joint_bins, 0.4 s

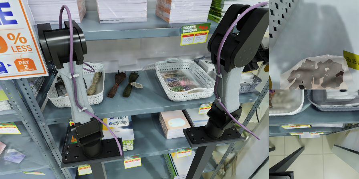R joints -80 70 73 -88 -28 -78, 106 -405 227, 47 -1 -88, -3 -100 -1, 93. L joints 19 95 32 21 -1 -1, 368 353 42, 71 25 -66, 33 -94 1, 84. Camera -348 139 521, 80 -13 -59, -16 -99 0

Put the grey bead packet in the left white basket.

128 128 128 128 128 128 255 106 87 131 92 114 119 252
